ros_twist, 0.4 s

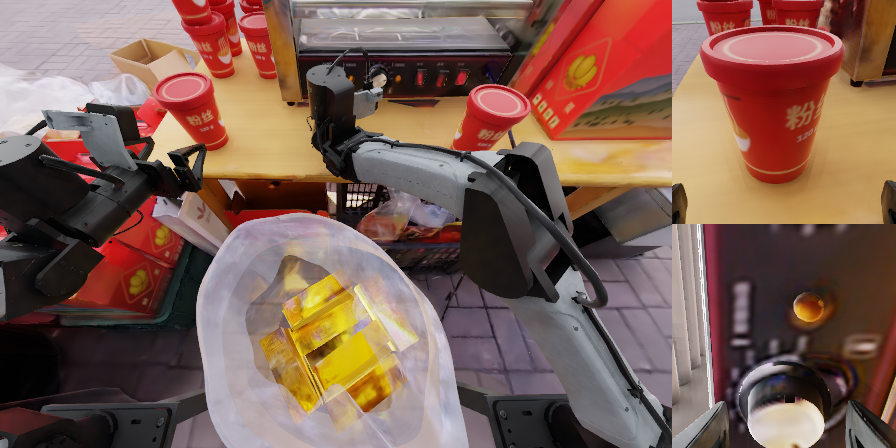R 621 2 72, 100 -2 0, -1 -11 -99, 58. L 419 275 72, 97 -18 -16, -18 -98 1, 98. Camera 109 -1 344, 49 -1 -87, -2 -100 1

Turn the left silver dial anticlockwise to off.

right_twist: {linear: {x: 0.000, y: -0.001, z: -0.002}, angular: {x: 0.00, y: 0.00, z: 0.00}}
right_gripper: {position: 0.040}
left_twist: {linear: {x: 0.000, y: 0.000, z: 0.000}, angular: {x: 0.00, y: 0.00, z: 0.00}}
left_gripper: {position: 0.098}
